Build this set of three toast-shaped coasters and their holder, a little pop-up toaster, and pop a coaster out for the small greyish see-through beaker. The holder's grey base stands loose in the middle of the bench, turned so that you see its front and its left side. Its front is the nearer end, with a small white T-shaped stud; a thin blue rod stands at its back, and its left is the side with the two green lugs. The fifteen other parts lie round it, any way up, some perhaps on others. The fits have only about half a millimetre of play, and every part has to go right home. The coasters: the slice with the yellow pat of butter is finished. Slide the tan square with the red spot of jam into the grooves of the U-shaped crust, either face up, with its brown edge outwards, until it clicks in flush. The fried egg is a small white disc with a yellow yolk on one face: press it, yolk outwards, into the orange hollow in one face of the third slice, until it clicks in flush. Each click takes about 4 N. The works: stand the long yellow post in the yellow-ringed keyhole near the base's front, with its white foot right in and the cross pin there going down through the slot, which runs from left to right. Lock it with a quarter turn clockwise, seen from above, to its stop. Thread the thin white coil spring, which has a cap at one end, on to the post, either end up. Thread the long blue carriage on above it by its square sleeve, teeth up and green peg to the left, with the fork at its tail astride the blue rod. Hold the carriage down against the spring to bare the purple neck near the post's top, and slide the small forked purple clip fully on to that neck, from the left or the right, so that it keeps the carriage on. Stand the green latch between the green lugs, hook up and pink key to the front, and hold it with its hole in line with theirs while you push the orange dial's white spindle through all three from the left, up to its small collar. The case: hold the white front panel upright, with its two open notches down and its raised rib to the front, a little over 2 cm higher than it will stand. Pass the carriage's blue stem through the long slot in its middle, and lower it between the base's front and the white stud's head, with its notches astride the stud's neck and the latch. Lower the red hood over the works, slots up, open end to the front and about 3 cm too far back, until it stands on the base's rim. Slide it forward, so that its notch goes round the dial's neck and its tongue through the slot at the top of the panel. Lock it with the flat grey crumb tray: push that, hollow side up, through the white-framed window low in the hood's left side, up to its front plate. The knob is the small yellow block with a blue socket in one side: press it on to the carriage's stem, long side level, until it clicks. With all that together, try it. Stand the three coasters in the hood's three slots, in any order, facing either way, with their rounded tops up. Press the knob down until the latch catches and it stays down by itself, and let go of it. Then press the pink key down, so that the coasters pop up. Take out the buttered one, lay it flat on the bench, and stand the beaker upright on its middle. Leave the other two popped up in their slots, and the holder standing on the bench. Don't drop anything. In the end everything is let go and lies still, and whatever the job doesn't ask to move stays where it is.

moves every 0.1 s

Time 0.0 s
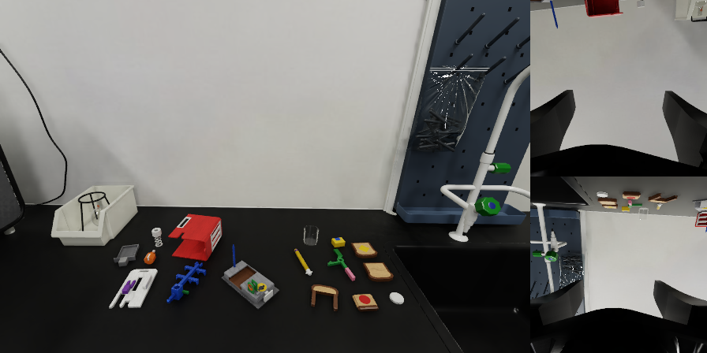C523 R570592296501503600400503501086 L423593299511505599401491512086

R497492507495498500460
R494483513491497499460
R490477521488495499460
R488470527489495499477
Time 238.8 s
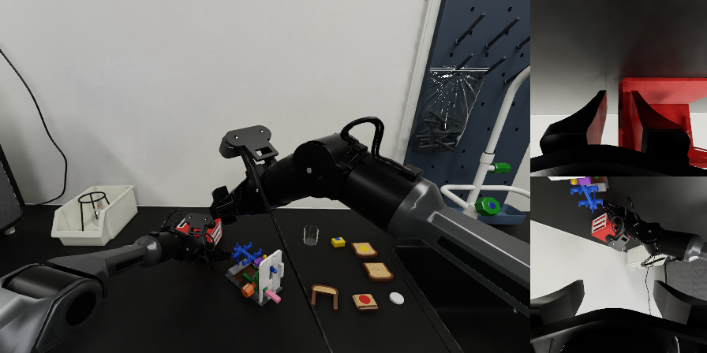C523 R486556349452556568420504440085 L459631403515567573402501520023

L500499500501500501477
L500499500501500501477
L500499500501500500491
hold
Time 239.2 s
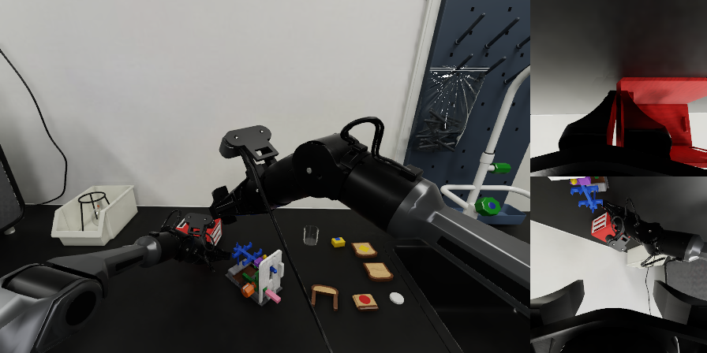C523 R486556349452556568420504440085 L459631403515567573402501519004

hold
hold
hold
hold
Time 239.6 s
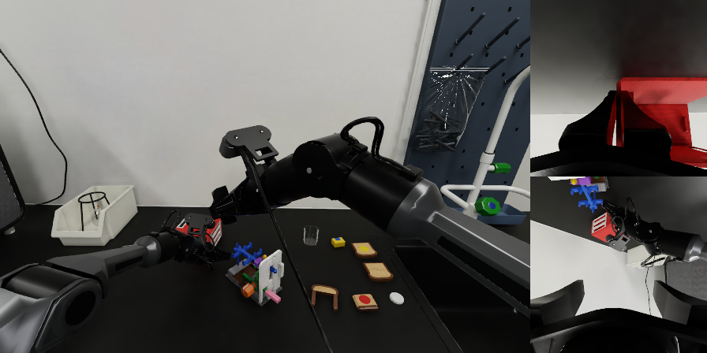C523 R486556349452556568420504440085 L459631403515567573402501519004

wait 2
L500490500
L500480500
L500466499502500500497
L501453500504500499497
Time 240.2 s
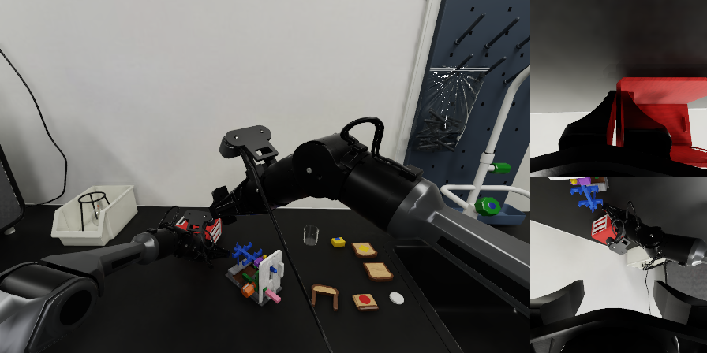C523 R486556349452556568420504440085 L459627402514567573402499520004

L504438497507501498497
L507429493509501497497
L507437489509499491497
L507450486508497487497
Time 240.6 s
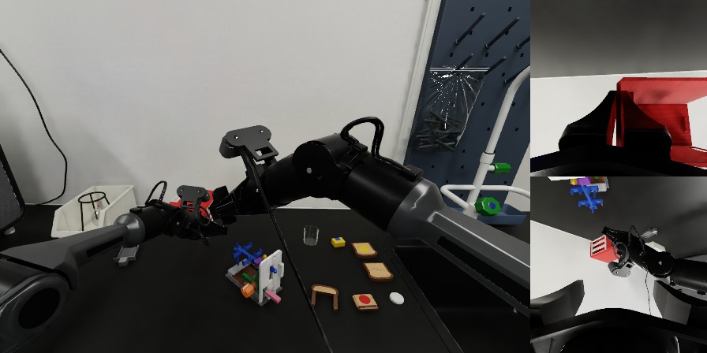C523 R486556349452556568420504440085 L459605401517559579402502520004

L507469487507495482497
L506479490506493478497
L508483491506493476497
L509483491506493475497
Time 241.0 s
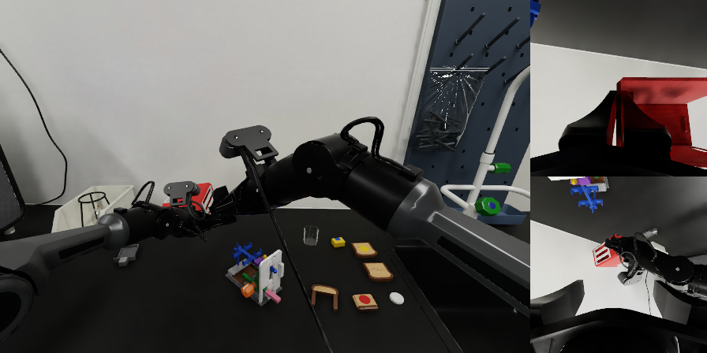C523 R486556349452556568420504440085 L460599396521551583403519513004

L508482490506493475497
L508483490507493475497
L508485490506493475497
L509486490506493475497
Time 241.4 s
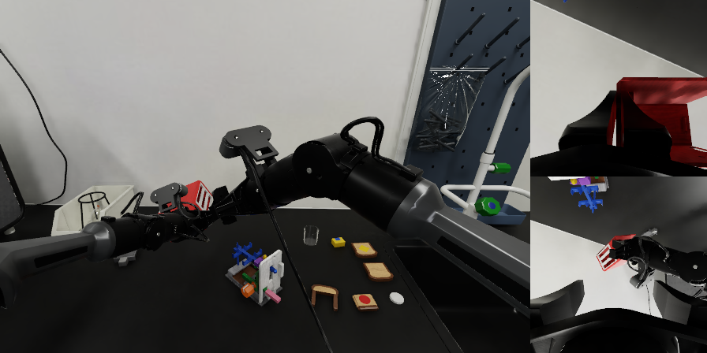C523 R486556349452556568420504440085 L462595391525540588411545505004

L509488490506493475497
L508489489506493475497
L508490489506493475497
L508491488506493475497
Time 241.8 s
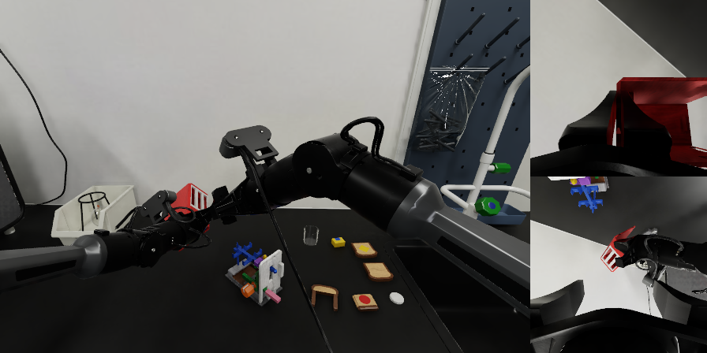C523 R486556349452556568420504440085 L463592387526531591424565500004

L508493488506493475497
L507495488506493475497
L506497488505493475497
L506498488505493476497
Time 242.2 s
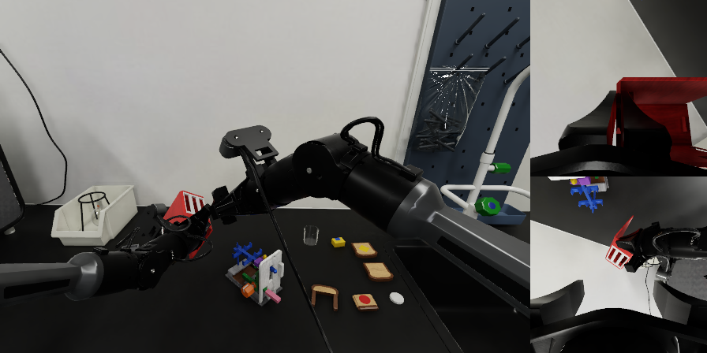C523 R486556349452556568420504440085 L465590381524519595447585496004

L506499488506493476497
L506501488506493477497
L505503488506493477497
L505505488506493478497
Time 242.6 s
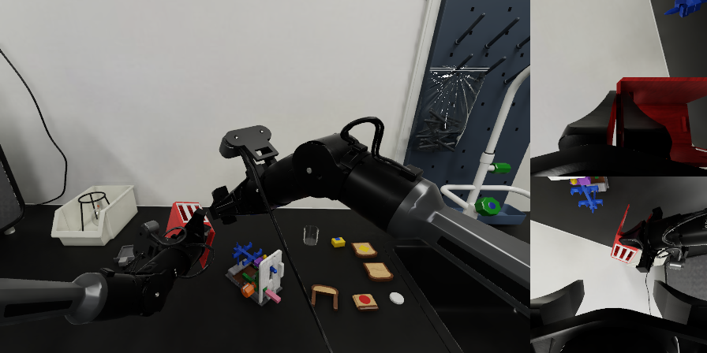C523 R486556349452556568420504440085 L467590376519509598471596497004

L505507489506493480497
L504510490506493481497
L504514492505493482497
L504518492505494483497
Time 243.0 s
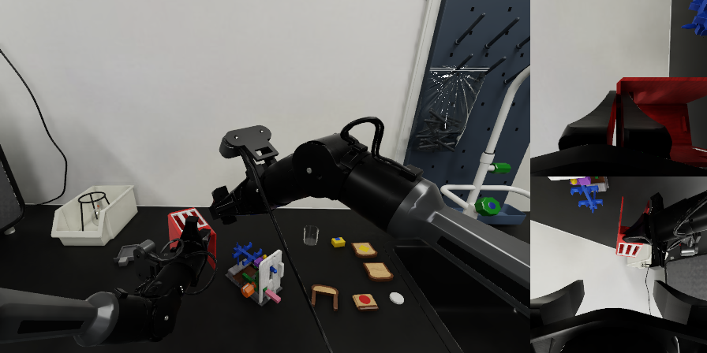C523 R486556349452556568420504440085 L467589372513500599492600501004

L504521493503496490497
L504522495501498496497
L504522497
L504521498499500502497
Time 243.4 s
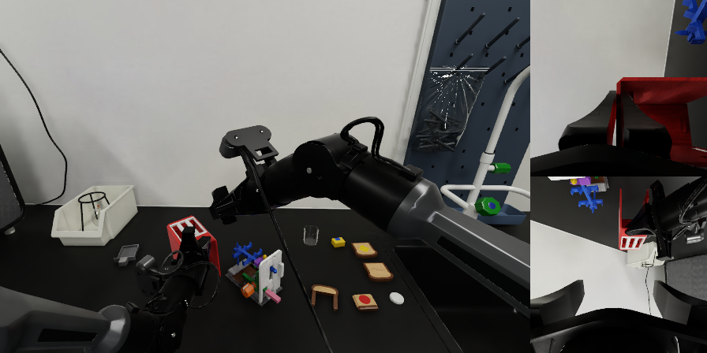C523 R486556349452556568420504440085 L468593370509497600503600502004

L504520498498500503497
L504520498498500503497
L504520498498500503497
L504521497498500503497
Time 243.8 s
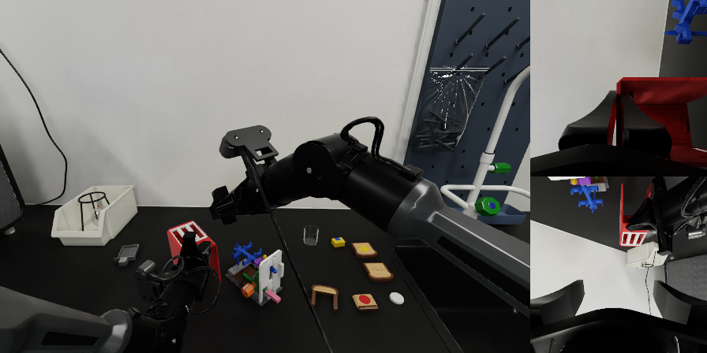C523 R486556349452556568420504440085 L468596369508499600503600501004

L504518498
L504514500
L503512501
L503512501
L503512501
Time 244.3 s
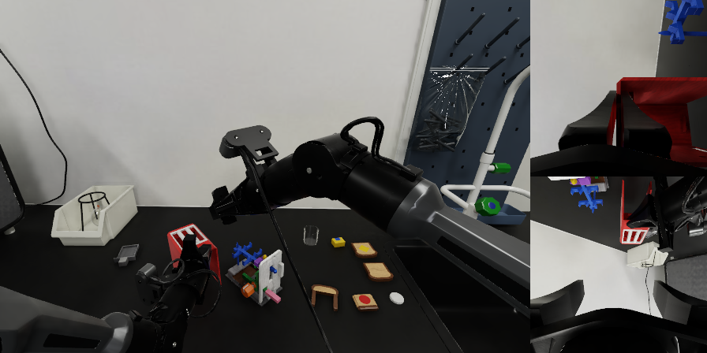C523 R486556349452556568420504440085 L468597368508500600503600500004

L503512501
L503509501
L502504501
L502501501
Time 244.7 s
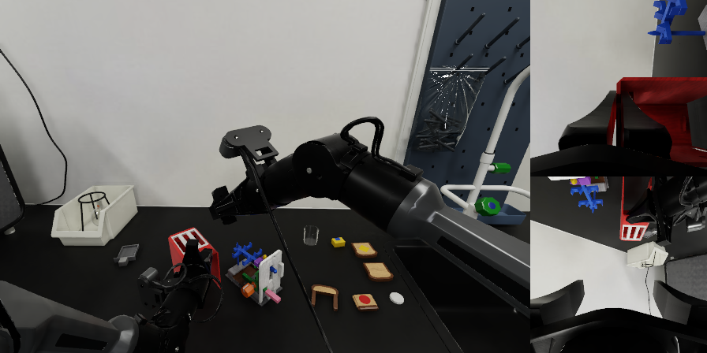C523 R486556349452556568420504440085 L468600368508501600501600499004

hold
L501498500
L501498500
L501498500
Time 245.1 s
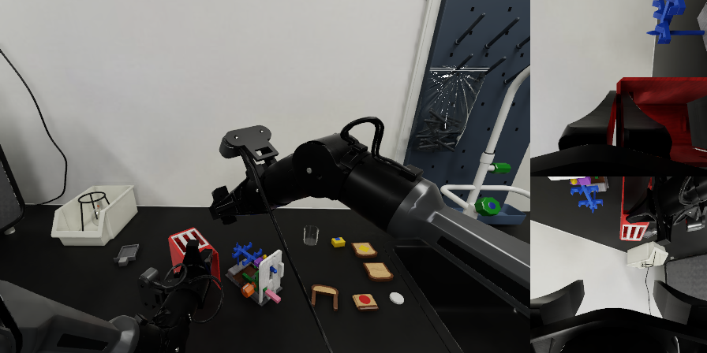C523 R486556349452556568420504440085 L468601368508501600500600499004

L501503500
L501506500
L501509501
L500507500
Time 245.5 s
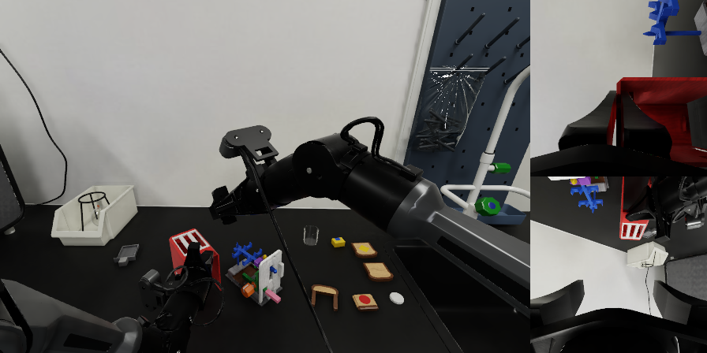C523 R486556349452556568420504440085 L469602368508500600499600500004

L500507500
L500507500
L499506500
L499505500
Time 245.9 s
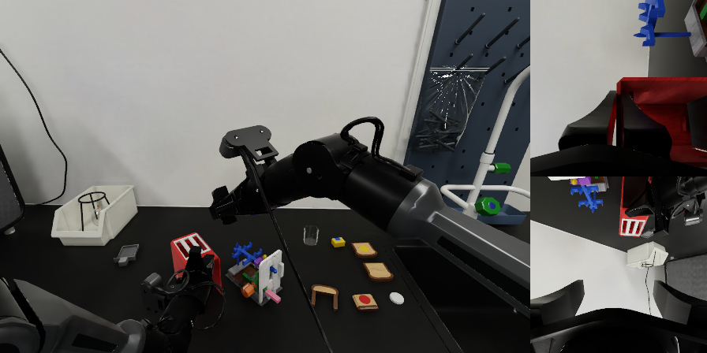C523 R486556349452556568420504440085 L469605368509502600499600498004

L498503500
L498501500
L498498499502499498497
L497498499502499498497
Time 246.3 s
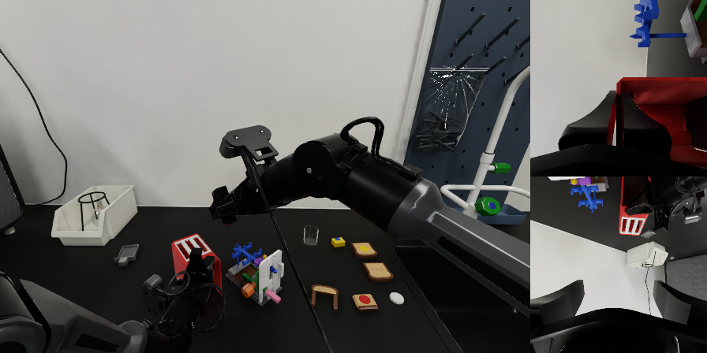C523 R486556349452556568420504440085 L469606368509502600499600498004

L497497499502499498497
L497497500502499498497
L497498500
L497498499
L497497499
